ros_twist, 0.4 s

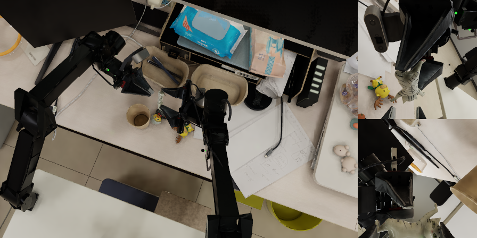R 415 -9 156, 21 91 -36, -75 -9 -66, 52. L 420 38 154, -23 -96 -15, -67 4 74, 21. Camera 174 -139 1044, 22 7 -97, 33 -94 0

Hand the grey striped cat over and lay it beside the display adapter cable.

right_twist: {linear: {x: 0.000, y: 0.001, z: 0.001}, angular: {x: 0.00, y: 0.00, z: 0.00}}
right_gripper: {position: 0.013}
left_twist: {linear: {x: 0.001, y: 0.001, z: -0.001}, angular: {x: -0.01, y: 0.00, z: 0.00}}
left_gripper: {position: 0.021}
